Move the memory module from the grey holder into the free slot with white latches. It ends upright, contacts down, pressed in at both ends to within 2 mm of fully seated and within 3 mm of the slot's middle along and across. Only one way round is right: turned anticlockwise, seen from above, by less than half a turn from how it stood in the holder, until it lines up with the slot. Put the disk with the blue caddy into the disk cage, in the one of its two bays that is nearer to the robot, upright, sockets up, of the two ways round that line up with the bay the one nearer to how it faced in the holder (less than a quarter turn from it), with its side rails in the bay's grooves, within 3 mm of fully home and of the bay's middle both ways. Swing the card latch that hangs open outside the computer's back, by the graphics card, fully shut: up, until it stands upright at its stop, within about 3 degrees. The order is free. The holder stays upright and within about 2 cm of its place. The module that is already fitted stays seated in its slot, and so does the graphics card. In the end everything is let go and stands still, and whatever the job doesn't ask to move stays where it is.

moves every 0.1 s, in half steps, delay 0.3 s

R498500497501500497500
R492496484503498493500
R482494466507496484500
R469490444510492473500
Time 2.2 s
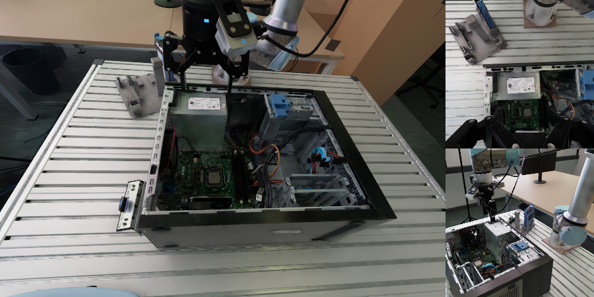C553 R500566332503600504600497501087

R455488424514490461500
R440490403515490451500
R423494387516490441500
R410500377514490433500
R396510369511492428500
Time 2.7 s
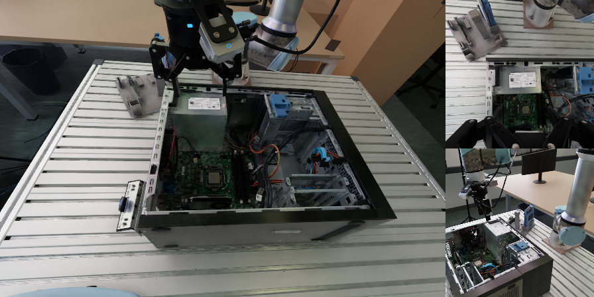C553 R496565324515598509599485504087

R383520367506496424500
R374530371502500422500
R368540376498506422500
R368550388494510424500
R370556400493514430500
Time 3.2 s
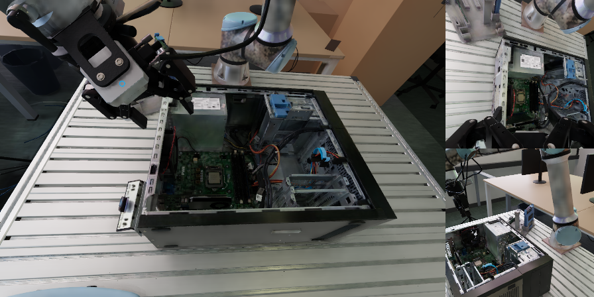C553 R484566307544588516589455506087

R380558416491516438500
R392556432491516447500
R410550447490514457500
R433540463493512469500
R456528477495508480500
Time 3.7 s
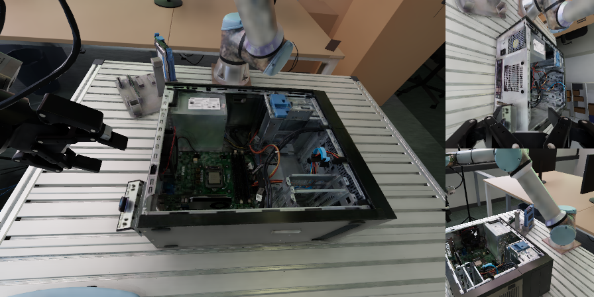C553 R463573290576564511564423503087

R474516488497504488500
R487510494499502494500
R493504497
R497502499
R497502499
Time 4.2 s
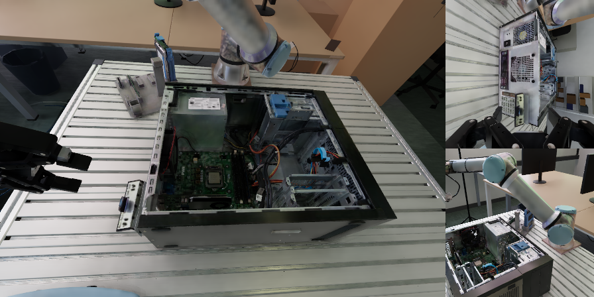C553 R455578285584553506553415503087

hold
hold
R500512500500500500460
R503524501500500500460
R504536500500500500460
R507544500
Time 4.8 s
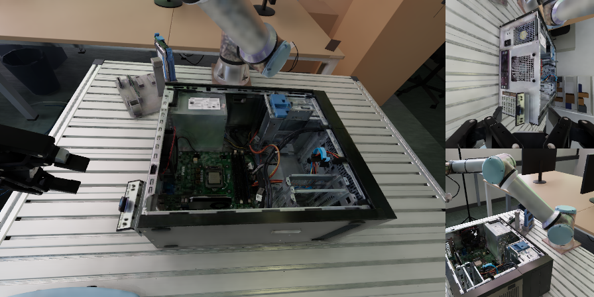C553 R455578285585553506553415503087

R510548501500500500460
R510550501500500500460
R512550500500500500460
R510550501500500500460
R512550500500500500463
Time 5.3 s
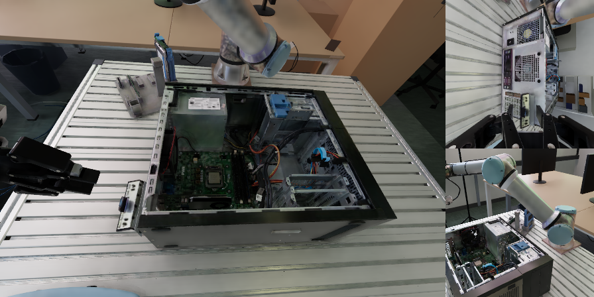C553 R455583285585553505553415503047

R513550502500500500477
R519548500500500500490
R523544500500500500492
R532536502
R539528502
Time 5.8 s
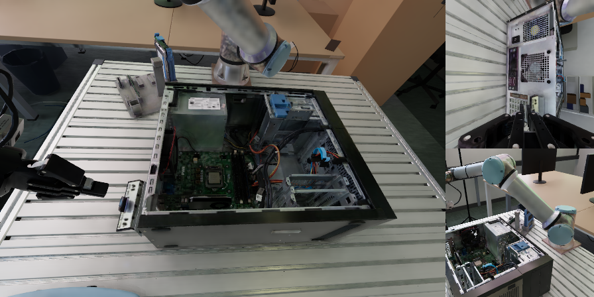C553 R457591286584553505553415503001

R543518502
R543510502
R540506501
R531492500
R522480501
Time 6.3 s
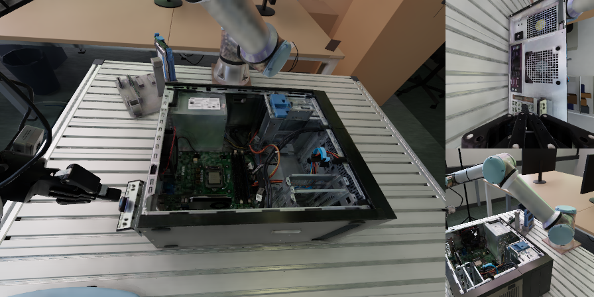C553 R461596286585553505553415503000

R514474501
R510470501
R504470500
R500468500
R497468499
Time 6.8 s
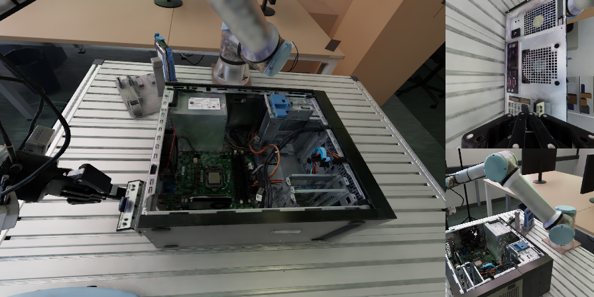C553 R465595286585553505553415503000

R496464498
R497462499
R500462500
R502462499
R502464499
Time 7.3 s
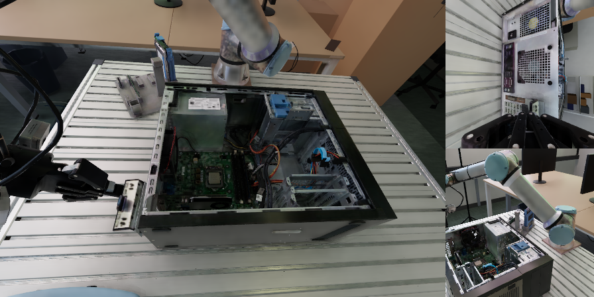C553 R465591286585553505553415503000

R504464500
R506466499
R507468500
R509470499
R509470499
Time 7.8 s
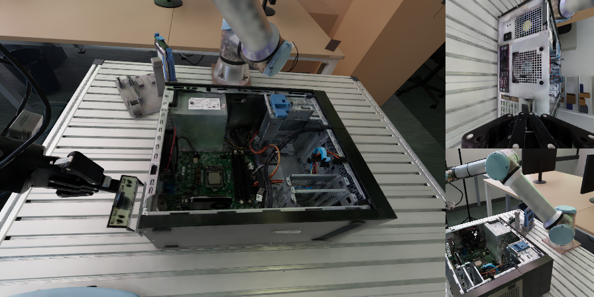C553 R465587286585553505553415503000

R510472501
R509478499
R506484499
R504488500
R503492501
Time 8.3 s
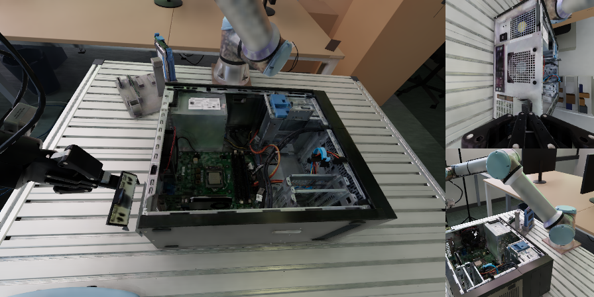C553 R466583286585553505553415503000

R502492499
R502494499
R502494499
R502494499
R502496499
R502496499
R502496499
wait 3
R500496500
R503496501
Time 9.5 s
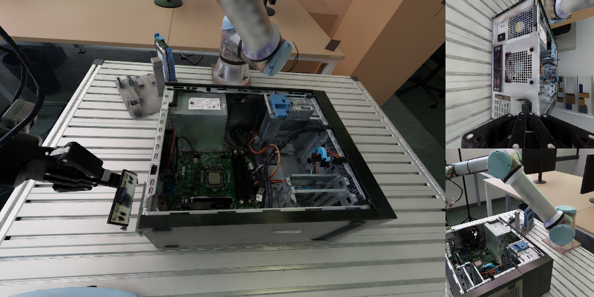C553 R467581286584553505553415503000

hold
R503496501
R503496501
R503498501
R504496502
R505496501
R504498502
R505498501
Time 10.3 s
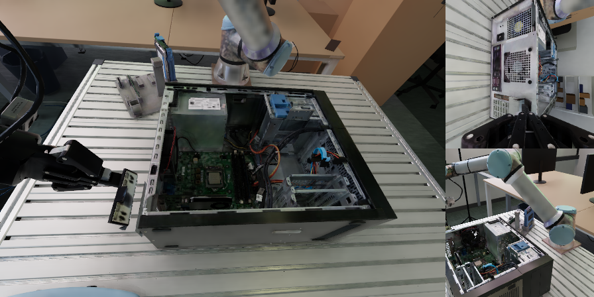C553 R467580286584553505553415503000

R505498501
R505500501
R505500501
R507500500
R505500501
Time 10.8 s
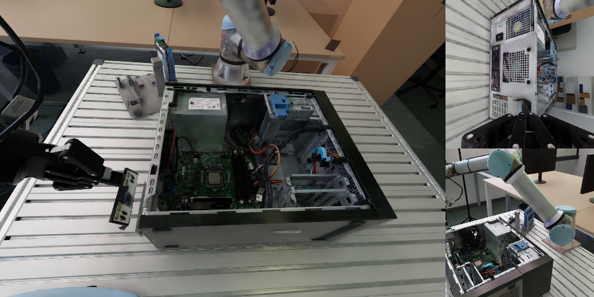C553 R468580286584553505553415503000

R507500500
R507500500
R505500501
R507500500
R507500500
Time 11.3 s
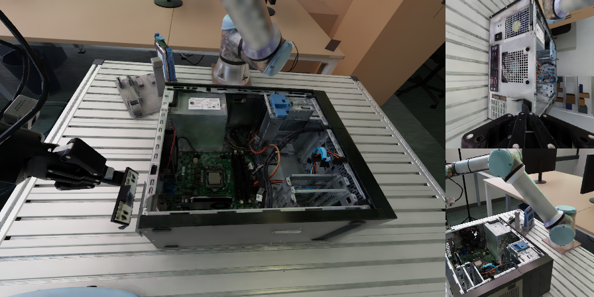C553 R469579286584553505553415503000

R507500500
R500500500
hold
R497500499
R496500500
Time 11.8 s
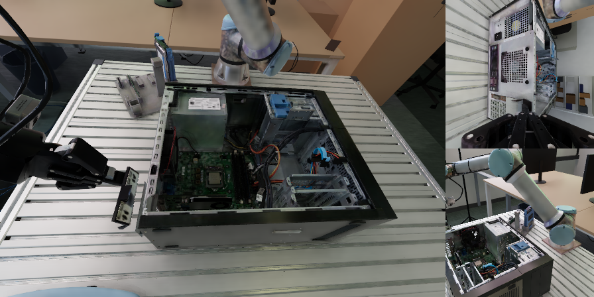C553 R469579286584554505554416503000

R495502499
R493504500
R493504500
R486500499
R477494500
R464482498500500500526
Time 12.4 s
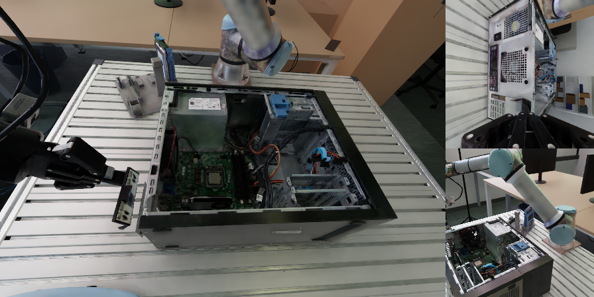C553 R469579286584554505553416503000

R452474498500500500526
R451470499500500500526
R449470500500500500526
R461478500500500500514
R472488500
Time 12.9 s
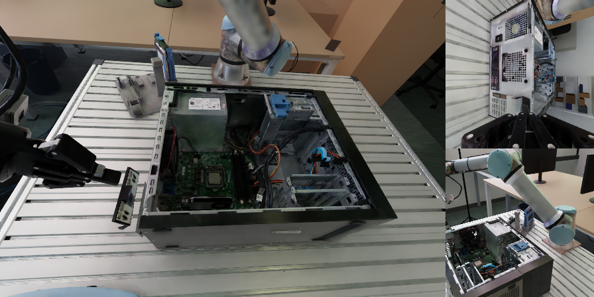C553 R465576285584554505554416503013

R484496500
R491500501
R494504501
R497504502
R497506502
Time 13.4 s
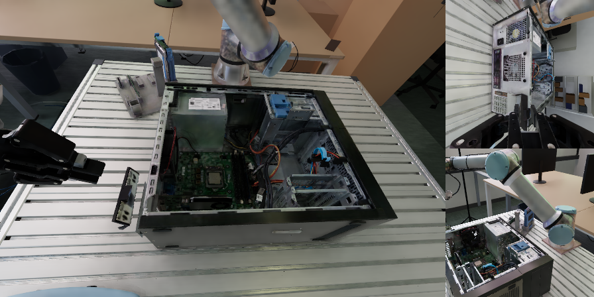C553 R461573285584554505554416504026

R497506502
R497506502
R497506502
R498506501
R498504501
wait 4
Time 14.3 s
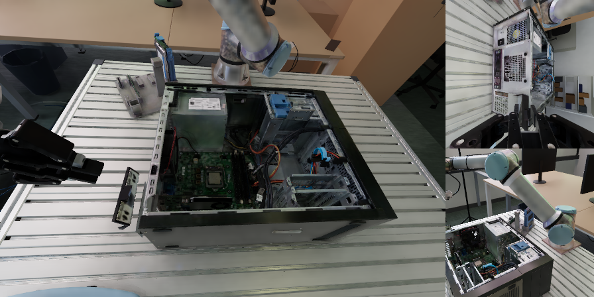C553 R460573286584554505554416503026

hold
R498498501
R492498507504504502500
R484498516508508505500
R474496530512514509500
R463492543519520512500
R452490557524526516500
R443488572530532519500
R436488585535538523500
R430488598539544526500
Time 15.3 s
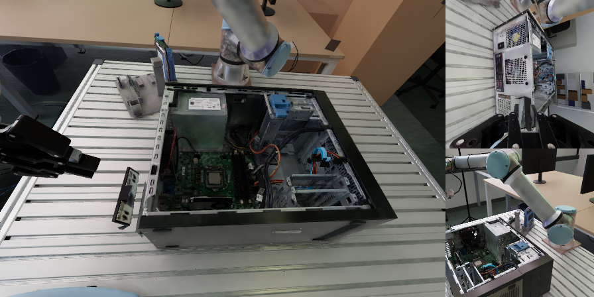C553 R456573289583556503557418495026

R426488610543552528500
R424490622546558531500
R423492632549564531500
R425494643552570532500
R428496653555576533500
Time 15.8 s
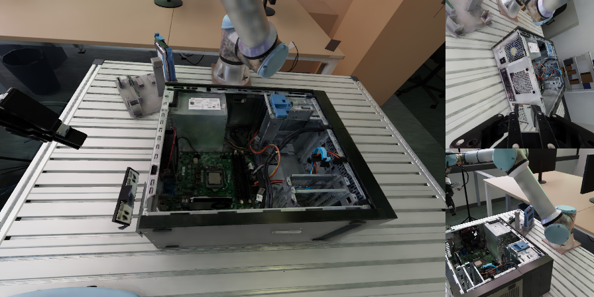C553 R446572303575566498562429467026

R432498659555582533500
R438502665555588533500
R446504670553594534500
R454508672553598534500
R462510674550600533500
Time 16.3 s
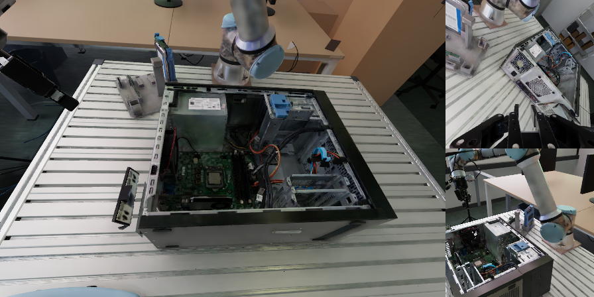C553 R436571323562578493554451432026

R471514674547602532500
R479516671546604531500
R489520668544606530500
R495522664541606529500
R503524657536604530500
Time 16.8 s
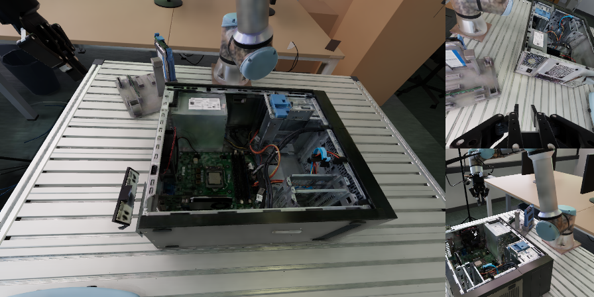C553 R428573351541591489513483402026

R508524649534602529500
R513526639531598528500
R517526630525592527500
R520526619523586526500
R521524606519580524500
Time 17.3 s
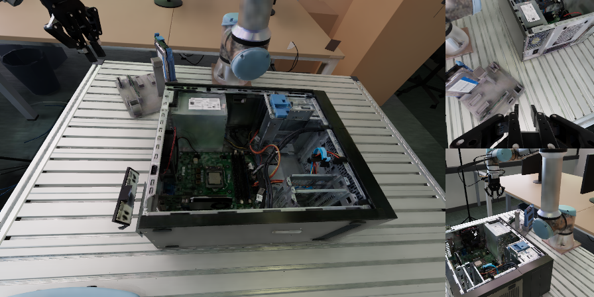C553 R428576374521597492461500408026

R522522594517572520500
R520520581513564518500
R519518568512554516500
R516514554508544514500
R513510537506532510500
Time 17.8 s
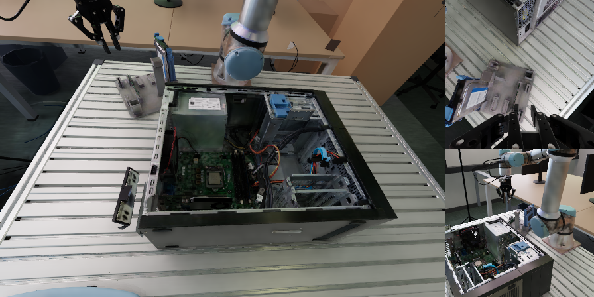C553 R430580390507600496429502430026

R509506523504520507500
R505504513502512503500
R504502507
R502500503
hold
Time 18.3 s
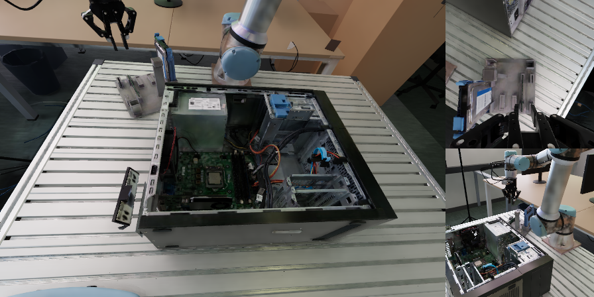C553 R432582397500600500415500447026

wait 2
R497516499
R493558497
R489612493
R491664489
R502694487
